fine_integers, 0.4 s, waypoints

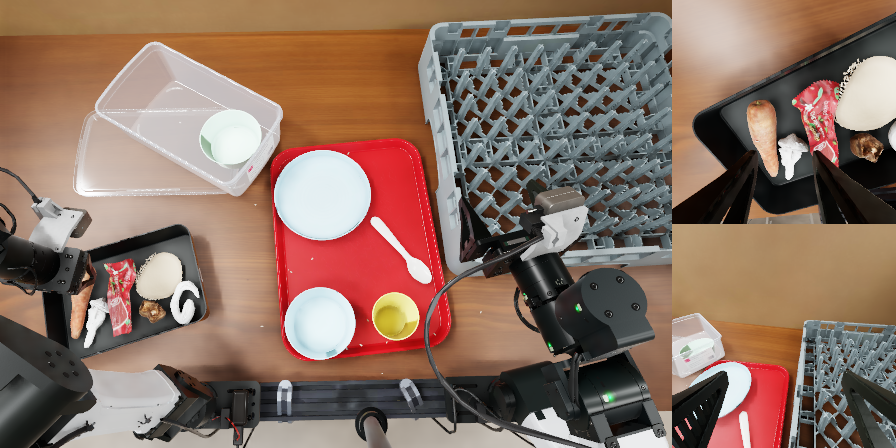R 259 -188 274, 95 24 -18, 24 -97 -4, 94. L 205 454 88, 2 -1 -100, -14 -99 0, 46. Camera 65 29 789, 30 -1 -95, -2 -100 0
25917,-18769,27441,-22642,-2360,-18826,9380,20534,45435,8796,31274,-2195,382,4599

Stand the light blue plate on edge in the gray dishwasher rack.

29136,-15746,26813,-24019,-1610,-16179,9380,20652,38033,12029,30706,-4256,1815,4142
